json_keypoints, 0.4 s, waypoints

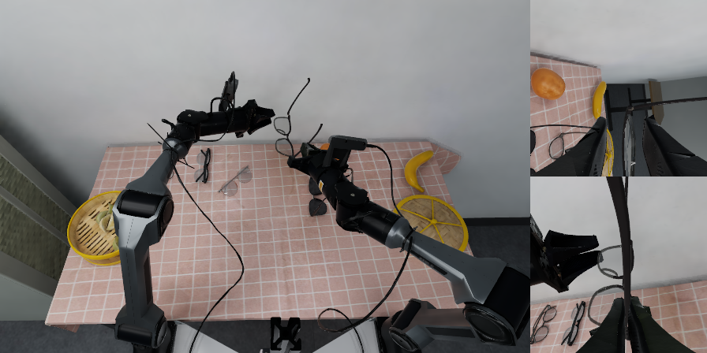R 363 -80 322, 91 27 -32, 14 -92 -37, 3. L 510 9 282, 38 -89 -26, -11 -32 94, 26. Camera -121 19 923, 56 0 -83, -1 -100 -1
{"right": {"points": [254.7, -112.5, 360.9, 361.8, -69.3, 326.3, 365.1, -90.7, 317.7]}, "left": {"points": [464.3, 115.5, 312.5, 507.5, 1.6, 303.3, 512.8, 16.4, 260.0]}}

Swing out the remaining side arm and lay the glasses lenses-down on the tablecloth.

{"right": {"points": [256.0, -113.4, 361.1, 364.0, -72.8, 326.6, 366.8, -91.7, 319.3]}, "left": {"points": [449.3, 139.9, 319.9, 487.8, 24.3, 309.6, 494.5, 39.7, 266.3]}}
